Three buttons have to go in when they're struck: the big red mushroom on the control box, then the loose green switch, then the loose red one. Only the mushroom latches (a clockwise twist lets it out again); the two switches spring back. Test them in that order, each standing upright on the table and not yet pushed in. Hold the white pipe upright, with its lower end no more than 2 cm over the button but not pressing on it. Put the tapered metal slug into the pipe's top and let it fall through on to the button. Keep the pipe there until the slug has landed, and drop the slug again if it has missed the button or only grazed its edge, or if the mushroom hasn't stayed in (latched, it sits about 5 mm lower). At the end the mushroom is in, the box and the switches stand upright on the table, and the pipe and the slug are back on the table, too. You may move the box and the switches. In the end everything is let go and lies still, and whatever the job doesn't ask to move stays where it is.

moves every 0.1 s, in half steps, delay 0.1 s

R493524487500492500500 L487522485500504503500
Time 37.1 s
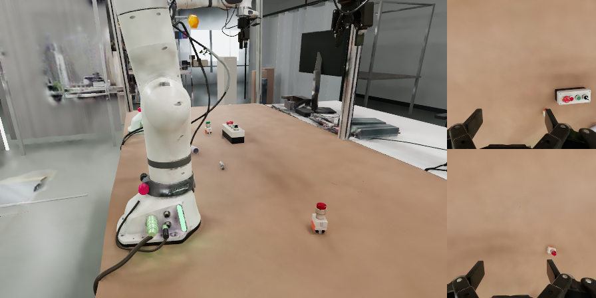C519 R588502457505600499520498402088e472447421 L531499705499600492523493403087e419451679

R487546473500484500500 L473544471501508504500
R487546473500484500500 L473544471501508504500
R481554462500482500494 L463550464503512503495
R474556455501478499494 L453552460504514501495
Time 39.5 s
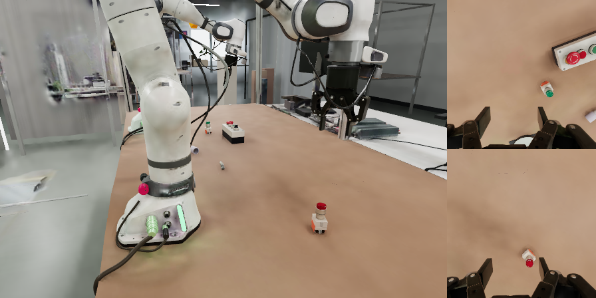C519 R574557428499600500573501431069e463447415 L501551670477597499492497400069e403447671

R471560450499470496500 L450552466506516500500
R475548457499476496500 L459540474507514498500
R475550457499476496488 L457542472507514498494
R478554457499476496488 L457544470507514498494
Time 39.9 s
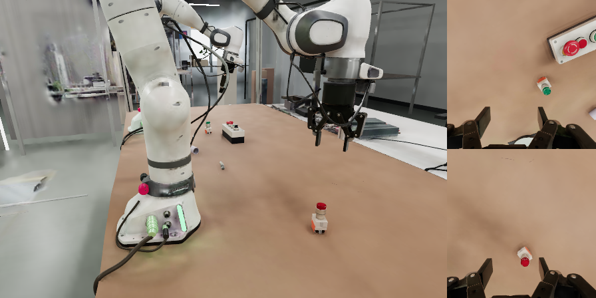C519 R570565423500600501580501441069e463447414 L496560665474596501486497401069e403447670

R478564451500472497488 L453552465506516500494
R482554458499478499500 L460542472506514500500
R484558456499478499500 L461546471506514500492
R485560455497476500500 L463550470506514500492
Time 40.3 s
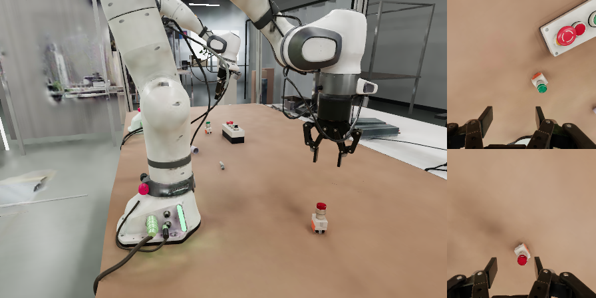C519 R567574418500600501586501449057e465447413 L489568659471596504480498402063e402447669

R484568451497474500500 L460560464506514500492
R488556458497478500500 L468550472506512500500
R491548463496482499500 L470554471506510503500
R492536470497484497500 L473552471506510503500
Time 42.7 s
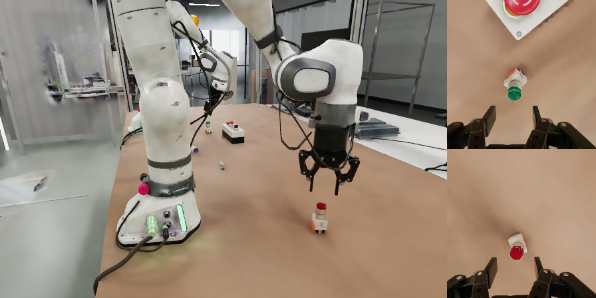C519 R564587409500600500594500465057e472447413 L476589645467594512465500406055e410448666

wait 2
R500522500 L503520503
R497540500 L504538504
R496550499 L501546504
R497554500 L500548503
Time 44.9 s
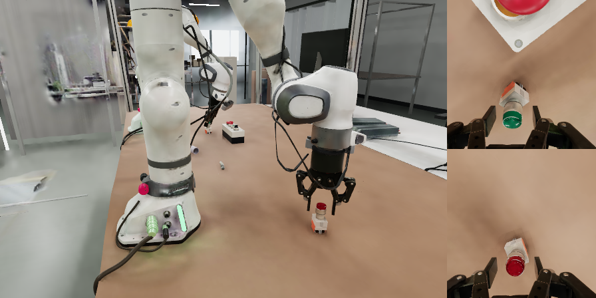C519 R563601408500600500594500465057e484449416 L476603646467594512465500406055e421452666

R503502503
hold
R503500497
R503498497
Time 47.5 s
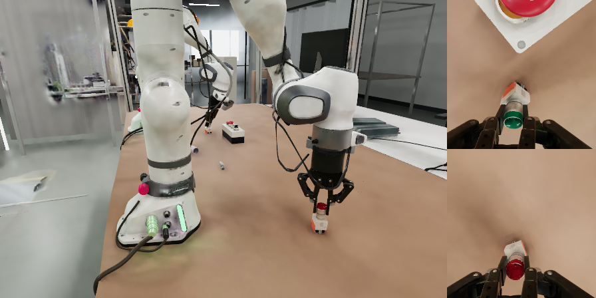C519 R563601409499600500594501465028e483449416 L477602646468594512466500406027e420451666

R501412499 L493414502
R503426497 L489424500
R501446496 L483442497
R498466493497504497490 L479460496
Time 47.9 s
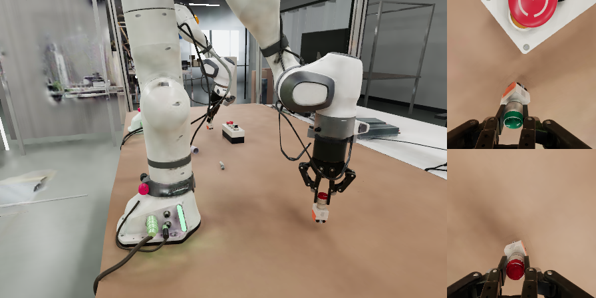C519 R564592410499600502594502467028e478448414 L479595646469594514465502406027e417450666

R497480492496504499490 L477472495
R496486490496504499490 L476478496494500503490
R496486493 L476478496494500503490
R497488494 L480478498
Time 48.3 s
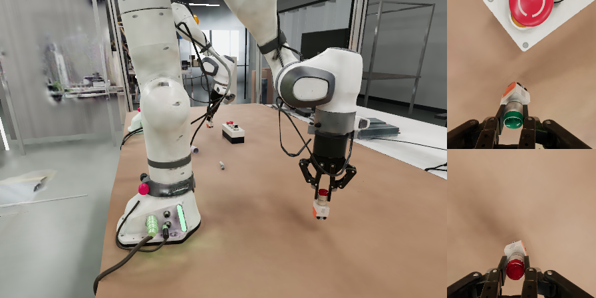C519 R564591409499600500594501466028e475448414 L478594646467594513466501406027e415450666

R496490496 L484482502
R496494499 L490488502
R496500501 L493496502
R496502504
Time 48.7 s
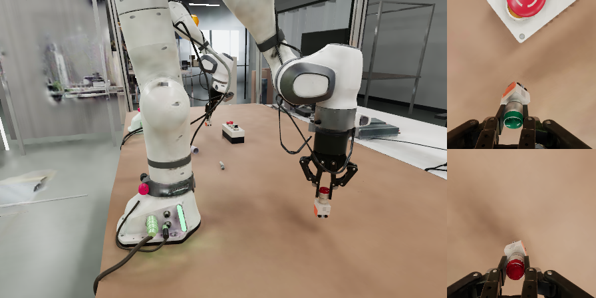C519 R564589408500600500594500465028e474448413 L476591646468594512465500406027e411449666

R497504503 L501504499
R500504503 L504506496
L506504497
L506504497
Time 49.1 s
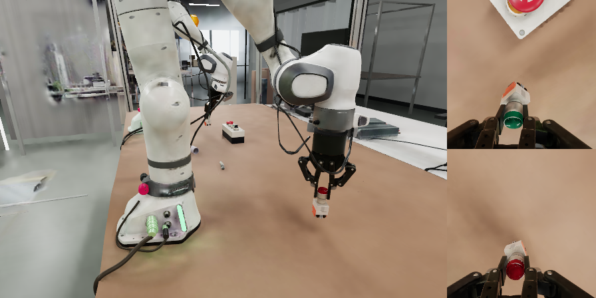C519 R563590409499600500594501465028e473448413 L476591646468594512465500406027e410448666

L506504497
L506504497
L506504497
L506504497
L506504497
L506504497
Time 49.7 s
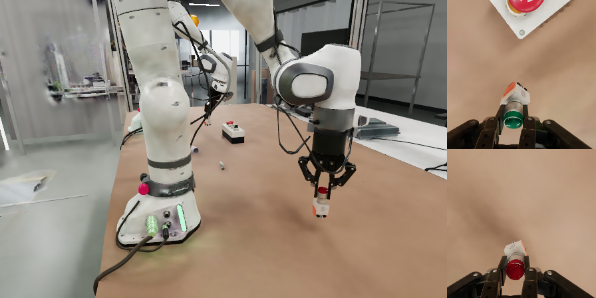C519 R563590409500600500594500465028e473448413 L476591646468594512465500406027e411448666

L506504497
L506504497
L504506496
L503506497
L501504499
hold
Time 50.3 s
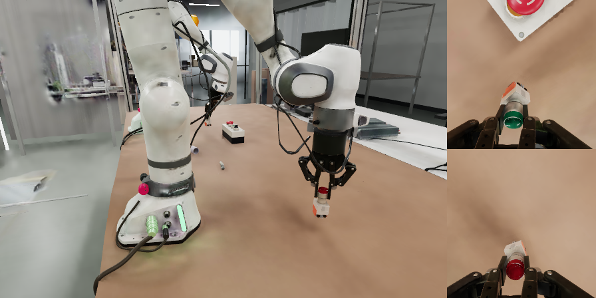C519 R563590409500600500594500465028e473448413 L476591646468594512465500406027e411449666

hold
hold
hold
R495502528500496500490 L493500479
R488502558500492500490 L484500456
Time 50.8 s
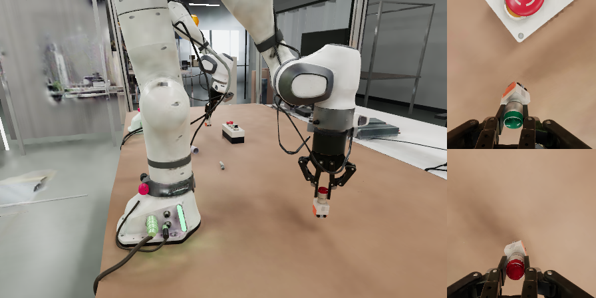C519 R563590409500600500594500465028e473447414 L477591645468594512465500406027e412449666

R490502560500494500490 L482500455
R486500575500492500490 L478502442
R483496584500492500490 L473504435
R480494595501490499490 L470504427
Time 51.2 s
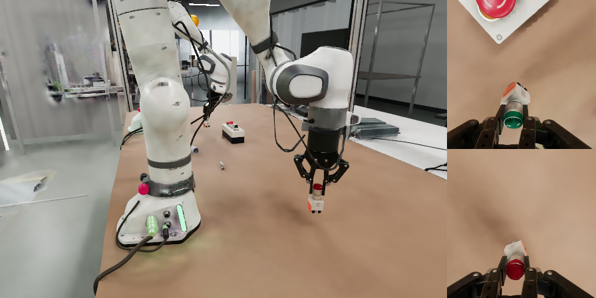C519 R561591418499600499595500469028e473447415 L474591637468594512464499407027e411449664

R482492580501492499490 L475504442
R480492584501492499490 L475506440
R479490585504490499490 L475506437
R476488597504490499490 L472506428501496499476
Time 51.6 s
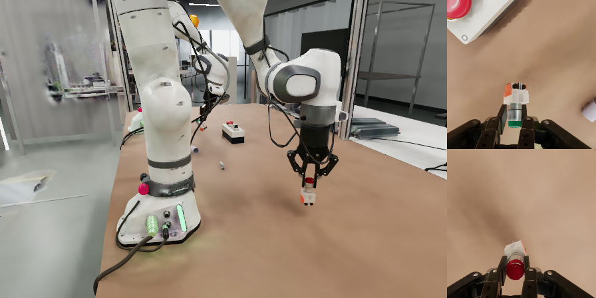C519 R560592430499600498597500475028e473447417 L470592628468594512463499407013e411449662

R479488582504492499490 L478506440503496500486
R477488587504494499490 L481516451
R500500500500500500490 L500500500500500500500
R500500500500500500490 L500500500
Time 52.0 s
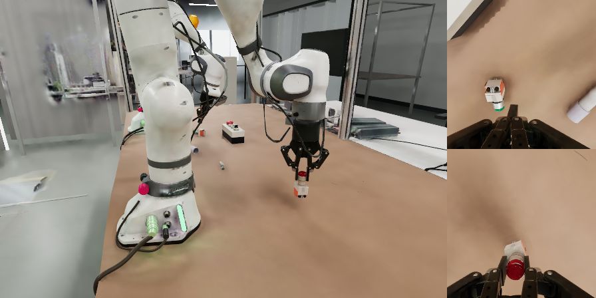C519 R558592440500600497598499479028e473447419 L467593620469594513463500407000e412449661

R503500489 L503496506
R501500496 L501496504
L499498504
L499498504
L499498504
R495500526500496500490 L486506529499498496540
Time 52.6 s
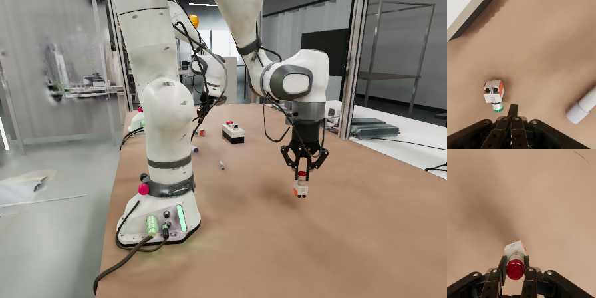C519 R558592439500600497598500478028e473447419 L467592620469594512463500407000e412449661

R488500555500492500490 L473516554497494492540
R482500585500488500490 L462524571497492489540
R478500604501488501490 L455524584497492486540
R478500609501490501490 L453520586498492484529
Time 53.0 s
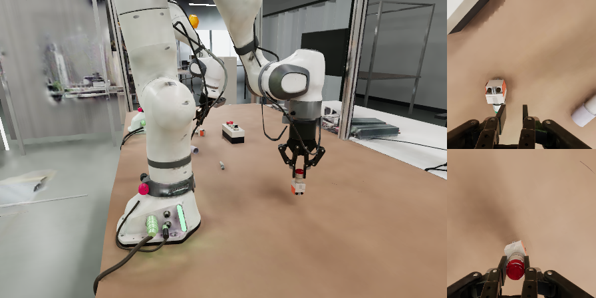C519 R556592447500600497599499484028e473447420 L465597626470595509466498406040e410449662

R486500584 L464506566500494486516
R489500584504496501490 L473512551501496487500
R490500591504496501490 L479520539500498489500
R488500605503494503490 L482534533498498490500
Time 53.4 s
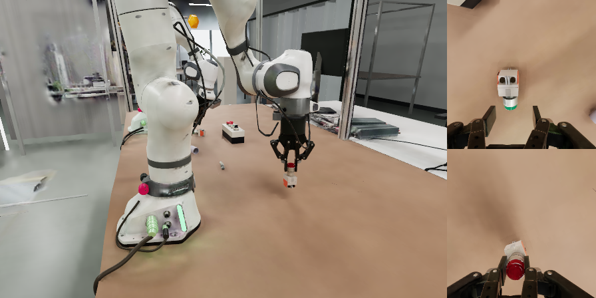C519 R553592457502600497599498490028e473447422 L461601633474596508469499405056e406448663

R492500589 L486526529501500493500
R490502594504498504490 L489532523
R488502596503498506490 L493538516
R484502606503496506490 L496548513
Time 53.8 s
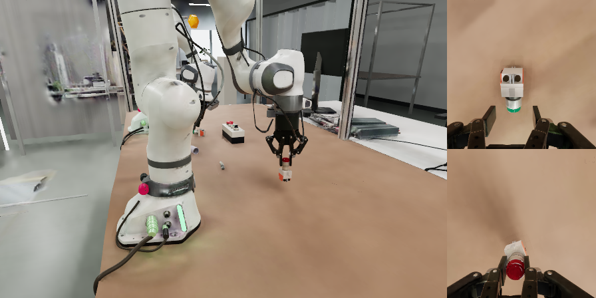C519 R551591468503600497600497494028e474448425 L460604635477597507469499405056e408448663

R486502589503498506490 L496542513
R483502592504496507490 L495538511
R482502597503496508490 L497530511
R481500606502496507490 L499526510
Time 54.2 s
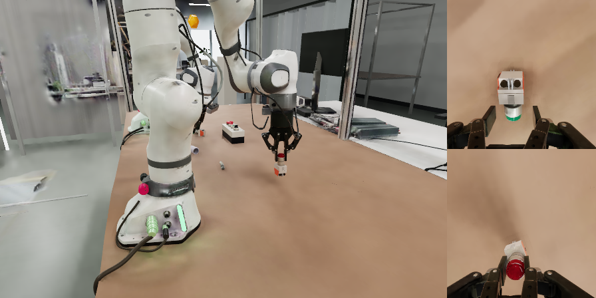C519 R549592480503600498600497499028e476448428 L459609635476597507468499405056e412449663

R482500588502498507490 L502520510
R479500594502496507490 L500514508
R478500595502496507490 L500510508
R476500605502494507490 L502508510
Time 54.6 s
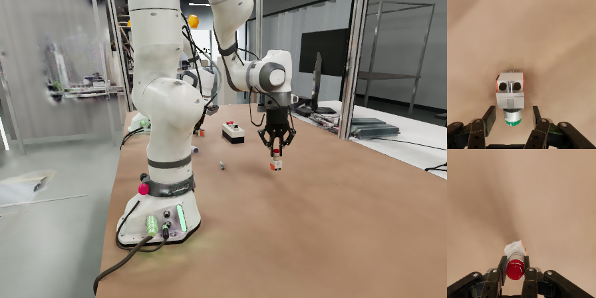C519 R547592491503600499600497504028e479449432 L459611635476597507468499405056e414450663

R480500587502498507490 L503506508
R479502591500496508490 L503506508
R479502594500496508490 L502506507
R476500605500494508490 L499506504
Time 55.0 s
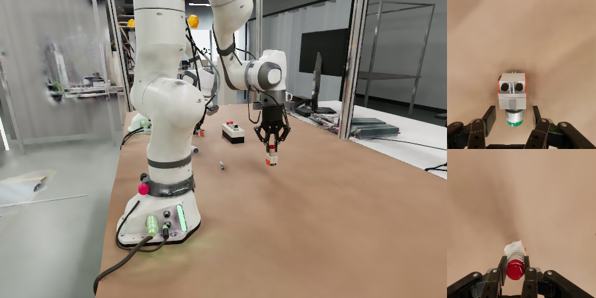C519 R545591502503600499600497508028e481451436 L459611636477597508468500405056e415450663

R479500588500496506490 L499504501
R479502591500496506490
R478502592500496506490
R476500602497494506490
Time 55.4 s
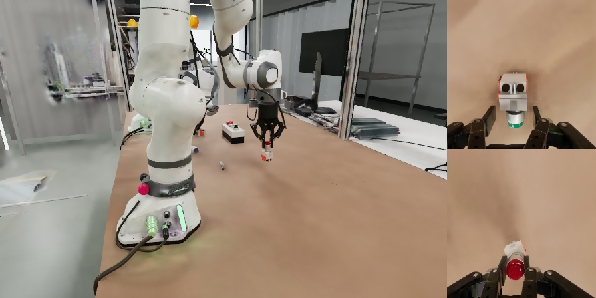C519 R542591514502600501599498512028e484453440 L459612636477597508469501405056e416450663

R482500582497496506490
R484510579496496504490
R489518572497496503490
R487520568497496503490
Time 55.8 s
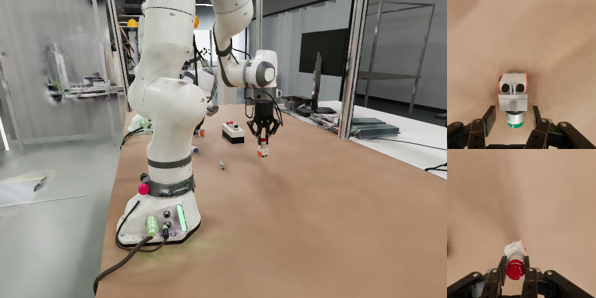C519 R540592525501600501599499516028e487455445 L459612636477597508469501405056e416450663

R487520565
R490514551
R494516535
R495518523
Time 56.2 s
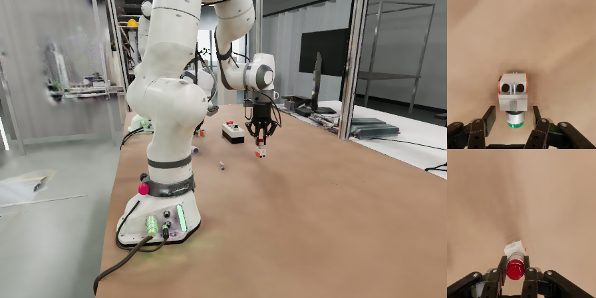C519 R539595531501600501598499518028e490457449 L459612636477597508469501405056e416450663

R495520517
R497520517
R498520520
R498520520
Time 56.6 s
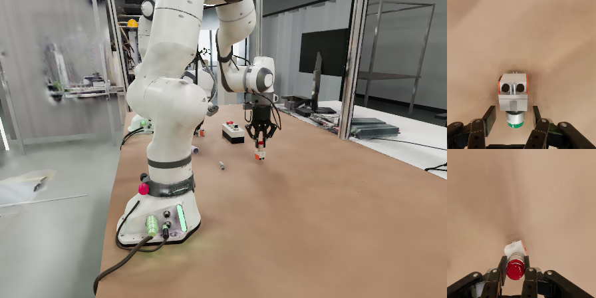C519 R538598530500600500598500518028e491459450 L459612636477597508469501405056e416450663

R499520518
R499516518
R499510518
R499504518
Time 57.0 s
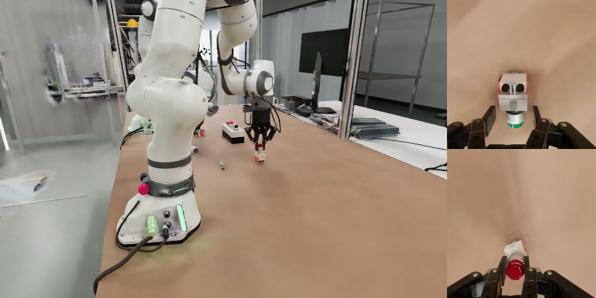C519 R538601530500600500598500518028e492460451 L459612636477597508469501405056e416450663

R502500518
R502498518
R499500516
R496502510
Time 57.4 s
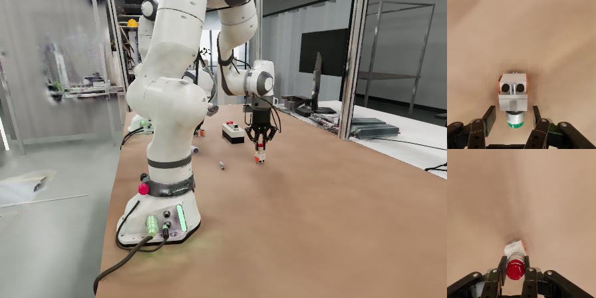C519 R539601532500600501599500517028e493460452 L459612636477597508469501405056e416450663

R496502504
hold
hold
R500498497
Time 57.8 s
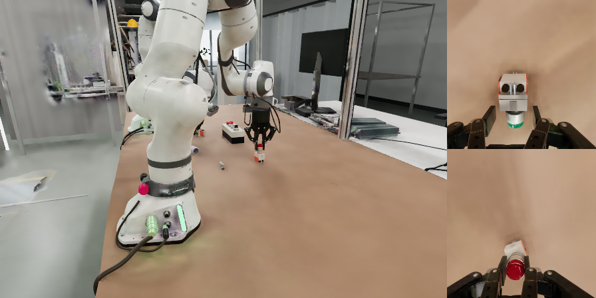C519 R538601533500600500599500517028e493461453 L459612636477597508469501405056e416450663

R500498497
hold
hold
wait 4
R500498497500498500529 L499498501500500500460
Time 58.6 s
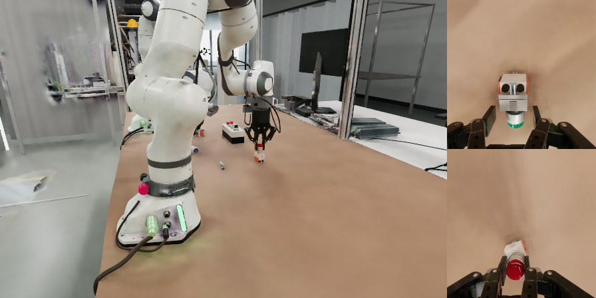C519 R538601533500600500599500517028e493461453 L459612636477597508469501405056e416450663

R500498497500498500529 L499498501500500500460
R500498497500498500529 L499498501500500500460
R500498497500498500521 L499498501500500500461
R500498497500498500508 L499500501500500500472
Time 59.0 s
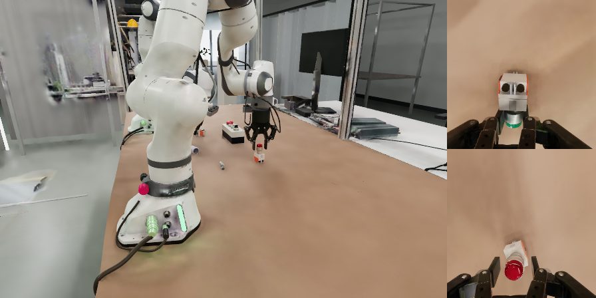C519 R538601533500600500599500517057e493461453 L459612636477597508469501405028e416450663

L499500501500500500472
L499500501500500500472
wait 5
R499476499 L500470500
R499456499 L501442499
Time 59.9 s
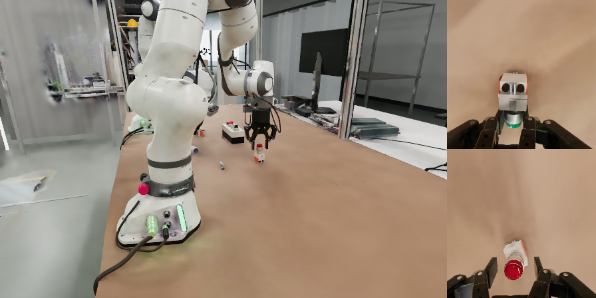C519 R538601533500600499598500518056e493460452 L459612636477597508469501405028e414450663

R499428499 L511438474499516501490
R499410501 L522442449497534500490
R497414503 L530462426499544501490
R493426504 L531482410499550504490
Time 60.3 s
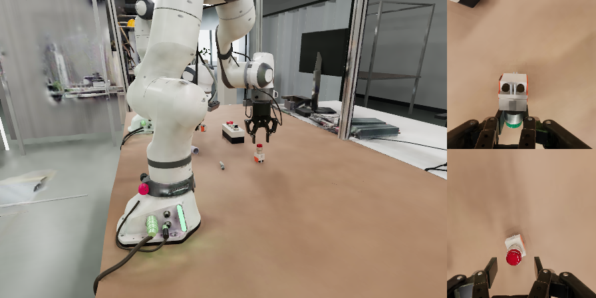C519 R539590532502600498598499519056e489457449 L462603633480597511458502409028e408448662

R492456506504502504500 L534498410499554507490
R489480509504504507500 L537510410499554507490
R489498509504504507500 L537520410499554510490
R489506509504504507500 L537526407499554513490
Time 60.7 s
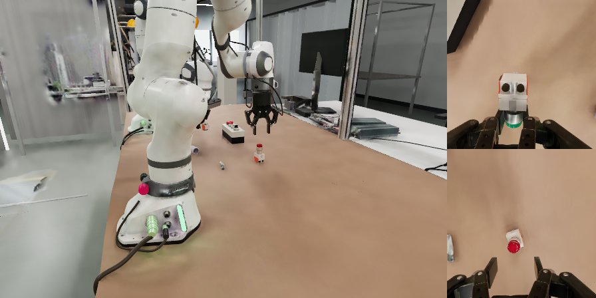C519 R540584532503600498598498519056e486455446 L468600622487598517436505424028e409449660

R490506510504502507500 L535528406499554513490
R490506510504502507500 L538528406499554513490
R492506509503502506500 L538528406500554511490
R496506507 L538526406502554513490
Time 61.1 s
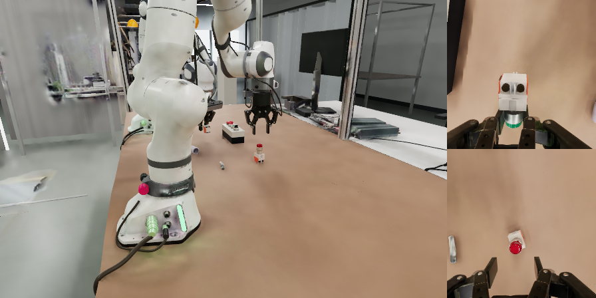C519 R539584532501600500598500518056e486455445 L473600611491598520417504444028e417451657

R497506506 L538526406502554513490
R499506504 L538528406500554511490
R500504503 L539530405500554511490
R501504504 L537530407502552510490
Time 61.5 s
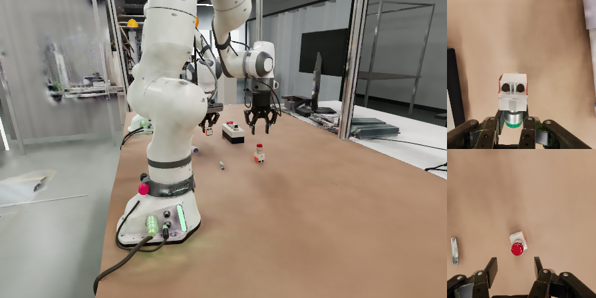C519 R538584532500600500598500517056e486455446 L479599599497597523405504468028e423455654

R501502504 L527530429502538510490
R503500506 L523538436502532510490
R503500506 L522546443502530510490
R503498506 L520548447502528510490
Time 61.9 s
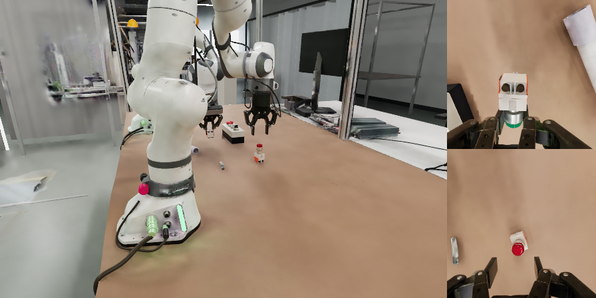C519 R538585532499600500598501517056e486455446 L483600591501597523401504486028e429458651

R504498504 L515546456502520510490
R503500503 L508550469502512510490
L505552477502508510490
L504552484503504508490
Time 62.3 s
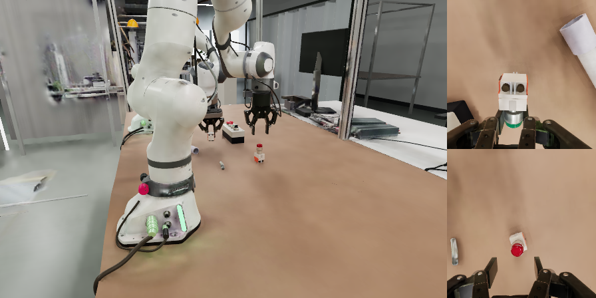C519 R538584533500600500598500517056e487455446 L484603587502597523400503494028e432460649

L503552486502504507490
L503552486502502507490
L503552486502502507490
L504554484500502506490
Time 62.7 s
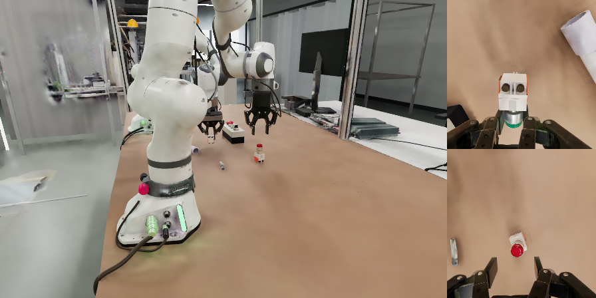C519 R538585533500600500598500517056e487455446 L484605588501597524400502495028e434462648

L504550482
L504544482
L502540480
L505536480
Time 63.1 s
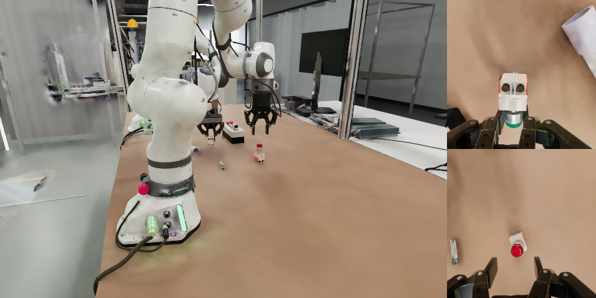C519 R538585533500600500598500517056e487455446 L484607588501597525400502496028e435463647

L504536482
L504536482
L501534484
L498530487
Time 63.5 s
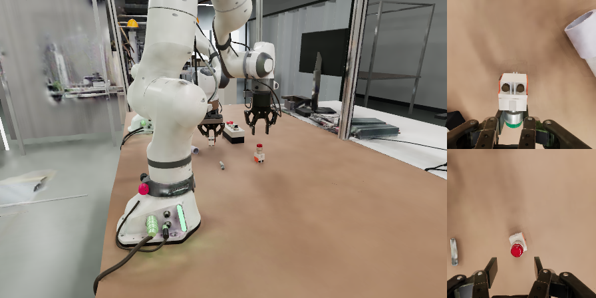C519 R538585533500600500598500517056e487455446 L485609586500597524400501496028e437464647

L497520494
L497510497
hold
L499496501
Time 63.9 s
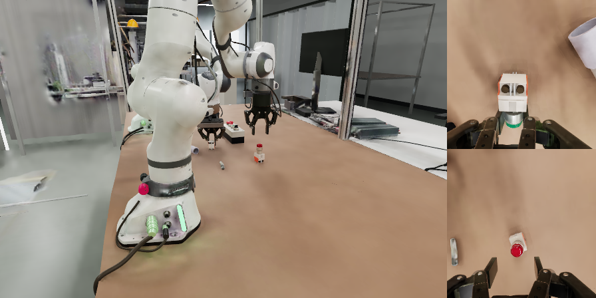C519 R538585533500600500598500517056e487455446 L485612585499597524400500496028e439466645

L497496503
L497496503
L497496503
L497496503
L499496504
L499496504
L499496504
L499496504
L499496504500500500528
L499496504500500500528
L499496504500500500528
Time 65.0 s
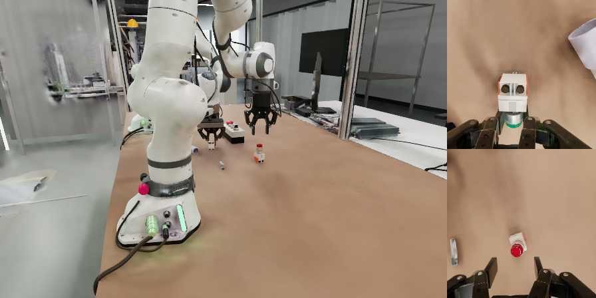C519 R538585533500600500598500517056e487455446 L485612585499597524400500495034e439466645

L499496504500500500521
L499496504500500500508
L499496504
L499496504
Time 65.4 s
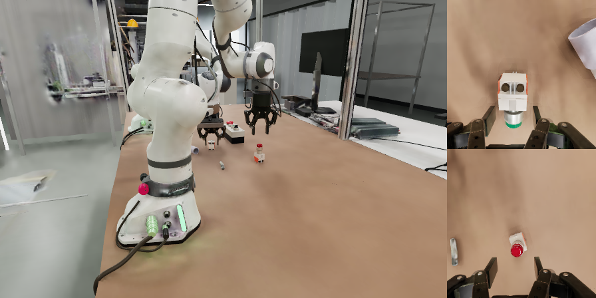C519 R538585533500600500598500517056e487455446 L485612585499597524400500495056e439466645

L499496504
L499496504
L499496504
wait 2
L497494497489500500500
L499492496480500500500
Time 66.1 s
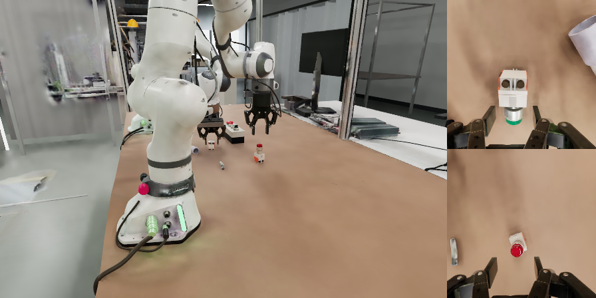C519 R538585533500600500598500517056e487455446 L485611586499597524400500495056e439465647

L499484496466500501500
L496478499458502501500
L493476502452502501500
L493476504449502501500
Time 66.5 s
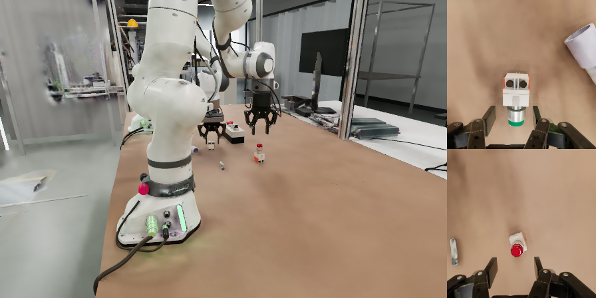C519 R538585533500600500598500517056e487455446 L486610584500600504400500495056e437463653

L492482503449502501500
L493486499450504499500
L494494494450502499500
L496500490449502498500
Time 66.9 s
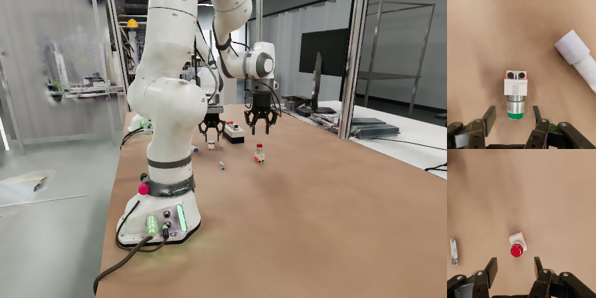C519 R538585533500600500598500517056e487455446 L485607585501598478400500497056e437460663

L497508483448502500500
L498516473445502502500
L501520465445500505500
L505518457449500507500
